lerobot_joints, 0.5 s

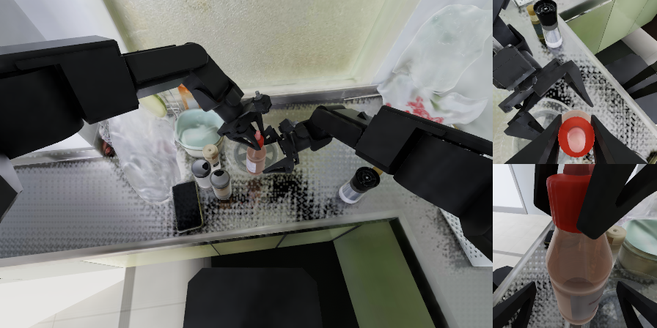R joints -49 13 69 -39 17 65 -60, 533 -15 118, -31 91 -28, 95 32 -1, 85. L joints 67 -19 -89 62 33 -67 -2, 528 -5 200, -34 -63 -70, -88 47 1, 29. Torso joints 0. Base. Camera 218 25 639, 49 0 -87, 0 -100 0
{"right_j1.pos": -48.8, "right_j2.pos": 13.4, "right_j3.pos": 69.4, "right_j4.pos": -38.6, "right_j5.pos": 17.4, "right_j6.pos": 64.5, "right_j7.pos": -59.5, "right_grip.pos": 85, "left_j1.pos": 66.8, "left_j2.pos": -18.6, "left_j3.pos": -88.5, "left_j4.pos": 61.6, "left_j5.pos": 32.9, "left_j6.pos": -67.3, "left_j7.pos": -2.1, "left_grip.pos": 29, "t1.pos": 0.0, "forward.pos": 0.0, "left.pos": 0.0, "turn_left.pos": 0.0}

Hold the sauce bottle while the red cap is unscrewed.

{"right_j1.pos": -48.2, "right_j2.pos": 12.6, "right_j3.pos": 68.3, "right_j4.pos": -39.0, "right_j5.pos": 16.8, "right_j6.pos": 64.4, "right_j7.pos": -57.8, "right_grip.pos": 29, "left_j1.pos": 66.8, "left_j2.pos": -18.6, "left_j3.pos": -88.6, "left_j4.pos": 61.6, "left_j5.pos": 32.9, "left_j6.pos": -67.3, "left_j7.pos": -2.0, "left_grip.pos": 0, "t1.pos": 0.0, "forward.pos": 0.0, "left.pos": 0.0, "turn_left.pos": 0.0}
